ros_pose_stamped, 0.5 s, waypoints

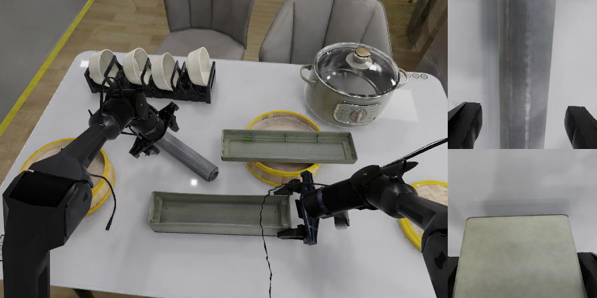R 334 -116 49, 6 63 -77, -100 0 -8, 80. L 522 186 62, 33 -15 -93, 75 -57 35, 60. Camera 13 -6 734, 59 4 -81, 7 -100 0
right_pose: {position: {x: 0.3345, y: -0.1164, z: 0.0488}, orientation: {x: -0.675, y: 0.656, z: 0.210, w: 0.265}}
right_gripper: {position: 0.0802}
left_pose: {position: {x: 0.5223, y: 0.1865, z: 0.0617}, orientation: {x: 0.877, y: 0.444, z: 0.115, w: 0.143}}
left_gripper: {position: 0.0605}

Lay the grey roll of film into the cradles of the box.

right_pose: {position: {x: 0.3268, y: -0.1159, z: 0.0440}, orientation: {x: -0.676, y: 0.653, z: 0.220, w: 0.260}}
right_gripper: {position: 0.0392}
left_pose: {position: {x: 0.5245, y: 0.1805, z: 0.0637}, orientation: {x: 0.876, y: 0.444, z: 0.114, w: 0.151}}
left_gripper: {position: 0.0598}
